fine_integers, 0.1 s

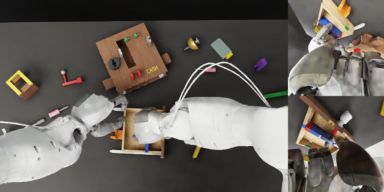R 372 -28 31, 13 1 -99, -21 -98 -4, 8, tips -44 -84 190, -41 -98 189, -23 -75 100, -5 -78 94, 15 -85 83. L 430 35 103, -1 -53 -85, 97 -22 13, 15, tips -39 85 193, -38 107 192, -17 77 102, 2 78 96, 21 80 84. Camera 260 -6 1026, 23 -3 -97, -11 -99 0
37200,-2820,3071,-30926,3287,-2075,764,-4418,-8354,19041,-4121,-9772,18938,-2326,-7502,9971,-455,-7819,9434,1501,-8514,8339,42957,3454,10266,21088,16231,-4786,1549,-3898,8477,19256,-3817,10711,19189,-1693,7659,10215,190,7846,9562,2143,8020,8436

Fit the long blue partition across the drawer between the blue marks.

37200,-2820,3069,-30925,3288,-2074,0,-4421,-8348,19045,-4122,-9771,18938,-2326,-7502,9970,-456,-7820,9434,1501,-8514,8339,42962,3448,10270,21073,16245,-4788,1704,-3866,8544,19220,-3814,10702,19184,-1689,7652,10224,190,7846,9561,2140,8023,8433
